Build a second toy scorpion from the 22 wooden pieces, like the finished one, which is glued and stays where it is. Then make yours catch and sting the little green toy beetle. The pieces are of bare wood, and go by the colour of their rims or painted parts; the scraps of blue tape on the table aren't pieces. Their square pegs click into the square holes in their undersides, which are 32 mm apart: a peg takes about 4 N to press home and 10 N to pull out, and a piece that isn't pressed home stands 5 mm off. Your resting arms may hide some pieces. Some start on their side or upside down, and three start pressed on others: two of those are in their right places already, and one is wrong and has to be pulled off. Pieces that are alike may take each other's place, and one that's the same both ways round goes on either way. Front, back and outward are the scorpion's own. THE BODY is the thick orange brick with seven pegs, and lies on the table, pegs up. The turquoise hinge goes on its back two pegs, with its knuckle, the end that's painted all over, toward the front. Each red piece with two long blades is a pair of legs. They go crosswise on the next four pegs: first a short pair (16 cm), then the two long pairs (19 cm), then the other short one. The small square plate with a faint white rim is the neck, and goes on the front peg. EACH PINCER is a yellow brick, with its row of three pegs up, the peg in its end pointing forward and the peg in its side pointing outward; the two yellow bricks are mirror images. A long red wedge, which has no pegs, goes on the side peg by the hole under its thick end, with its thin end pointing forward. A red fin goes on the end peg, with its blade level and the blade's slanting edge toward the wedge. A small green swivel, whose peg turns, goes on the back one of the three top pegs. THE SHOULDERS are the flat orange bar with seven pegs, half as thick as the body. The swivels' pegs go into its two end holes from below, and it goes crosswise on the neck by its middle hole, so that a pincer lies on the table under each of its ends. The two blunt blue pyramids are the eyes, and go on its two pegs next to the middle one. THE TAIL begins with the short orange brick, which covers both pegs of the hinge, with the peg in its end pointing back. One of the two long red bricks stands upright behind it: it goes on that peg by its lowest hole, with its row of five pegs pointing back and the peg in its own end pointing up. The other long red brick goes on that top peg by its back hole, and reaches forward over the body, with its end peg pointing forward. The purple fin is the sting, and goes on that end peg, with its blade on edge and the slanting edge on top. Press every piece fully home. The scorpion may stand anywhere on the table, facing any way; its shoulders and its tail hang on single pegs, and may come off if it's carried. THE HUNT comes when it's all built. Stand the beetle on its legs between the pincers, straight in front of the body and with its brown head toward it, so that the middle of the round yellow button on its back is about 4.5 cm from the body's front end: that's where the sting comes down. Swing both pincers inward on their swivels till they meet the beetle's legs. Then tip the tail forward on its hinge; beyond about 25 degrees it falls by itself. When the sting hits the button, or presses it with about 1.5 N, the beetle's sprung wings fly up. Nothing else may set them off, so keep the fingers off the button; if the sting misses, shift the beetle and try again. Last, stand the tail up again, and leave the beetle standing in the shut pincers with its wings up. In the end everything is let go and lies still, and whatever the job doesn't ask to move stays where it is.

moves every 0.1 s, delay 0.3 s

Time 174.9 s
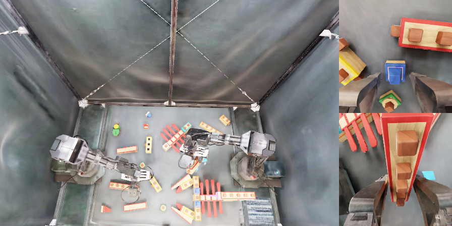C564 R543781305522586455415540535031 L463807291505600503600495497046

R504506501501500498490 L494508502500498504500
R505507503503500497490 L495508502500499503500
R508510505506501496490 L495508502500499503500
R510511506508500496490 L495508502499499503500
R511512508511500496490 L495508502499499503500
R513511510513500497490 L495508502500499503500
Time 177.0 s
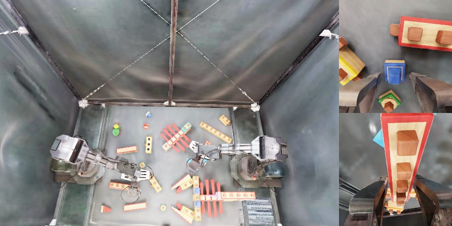C564 R557794327523594523418506557031 L463807291505600503600496497046

R502516502502497499490 L495508502500499503500
R502516500501498498490 L495508502500499503500
R502516500501498498490 L495507501499499503500
R503513500501498498490 L495507501499499503500
R502511500501498498490 L495508501500499503500
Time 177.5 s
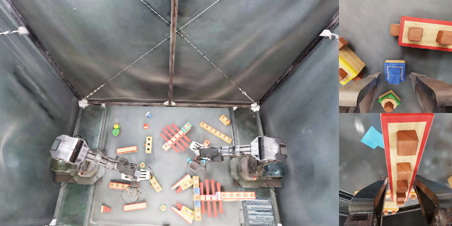C564 R556799330518593531416498555031 L463807291505600503600495498046

R502512500 L495507502500499503500
R502512500 L494508502500499503500
R502510499 L495508502500499503500
R502509500 L495507502500499503500
R502510499 L494508502500499503500
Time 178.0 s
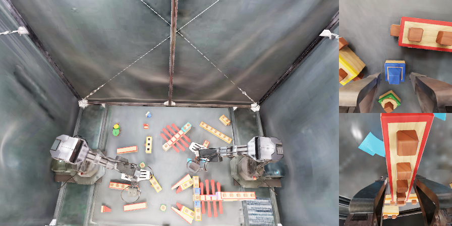C564 R556803330518593532416498554031 L463807291505600503600495498046

R503508500501498498518 L495507501500499503500
R503507499501498498518 L495507502500499503500
R503505499501498498516 L495507502500499504500
R503505499 L495507502500499504500
R503505499 L495508501500499503500
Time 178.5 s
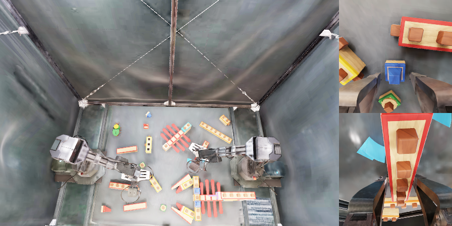C564 R556805330518593532416498554039 L463808291505600503600495498046

R503505500 L496507501
R503505500500498498500 L496507501
R502504499 L495507502500499503500
R502505499 L495507502500499503500
R503504500501498498500 L495507501500499503500
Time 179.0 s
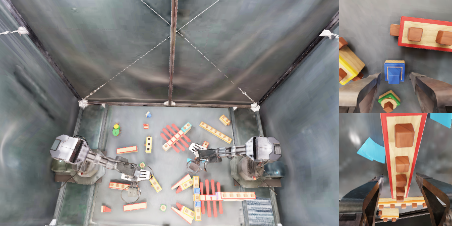C564 R556805330518593532416497554048 L463808291504600503600496498046

R503504500 L495507502500499503500
R503505500 L495508501499499503500
R502504500 L496507501499499503500
R502504499 L495507502500499503500
R503505500500499497500 L495507502500499503500
R502504499 L495507502500499503500
R502504500 L495507502500499503500
R502504500 L495507502500499503500
R501503500 L495507502500499503500
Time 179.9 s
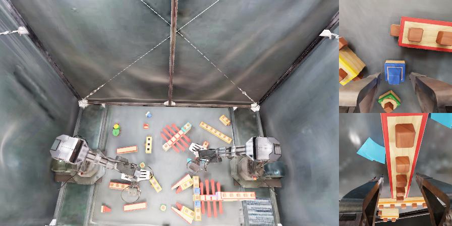C564 R556805330518593532416498554048 L463808291505600503600495498046

R500503500 L495507501500499503500
R500503500 L495507501500499503500
R501503500 L494508502500499504500
R500503500 L494508502500499504500
R500503501 L495507502500499503500
R500503500 L495507501500499503500
R500503500 L496507501
R501503500 L496507502
R500503500 L496507501499499503500
R501503500 L496507501500499503500
R501503500 L495507501500499503500
R501503500 L495507502500500503500
R500503500 L496507502500499503500
R500499501 L496502501500499503500
R500493501 L496497501
R499483501 L496488501
R498474500 L499479501
